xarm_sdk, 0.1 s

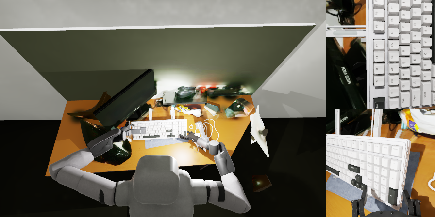R 392 -176 69, 54 62 -57, 46 -78 -42, 70. L 454 228 99, 60 -8 -80, -80 -5 -59, 0. Camera -8 0 1258, 46 -1 -89, -1 -100 1
right.set_servo_cartesian([391.9, -176.1, 68.8, -143.8, -45.0, 2.8])
right.set_gripper_position(850)
left.set_servo_cartesian([454.1, 228.5, 99.3, -143.4, -5.5, -90.4])
left.set_gripper_position(0)

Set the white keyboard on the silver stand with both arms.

right.set_servo_cartesian([389.9, -166.6, 70.4, -141.7, -45.6, 2.4])
left.set_servo_cartesian([450.8, 215.0, 96.2, -143.4, -6.5, -92.0])
